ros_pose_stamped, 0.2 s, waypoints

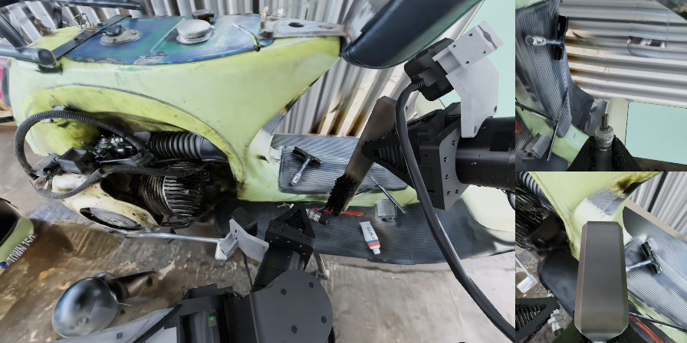R 254 -128 364, 64 48 -61, 61 -79 1, 11. L 237 -53 223, 92 -35 -19, 19 -4 98, 11. Camera 70 16 553, 61 1 -79, 1 -100 0
right_pose: {position: {x: 0.2538, y: -0.1279, z: 0.3643}, orientation: {x: -0.848, y: -0.292, z: -0.422, w: 0.137}}
right_gripper: {position: 0.0110}
left_pose: {position: {x: 0.2372, y: -0.0525, z: 0.2227}, orientation: {x: 0.629, y: 0.446, z: 0.352, w: 0.531}}
left_gripper: {position: 0.0112}

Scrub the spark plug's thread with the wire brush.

right_pose: {position: {x: 0.2515, y: -0.1246, z: 0.3648}, orientation: {x: -0.845, y: -0.298, z: -0.420, w: 0.143}}
right_gripper: {position: 0.0000}
left_pose: {position: {x: 0.2372, y: -0.0527, z: 0.2212}, orientation: {x: 0.632, y: 0.443, z: 0.357, w: 0.527}}
left_gripper: {position: 0.0000}
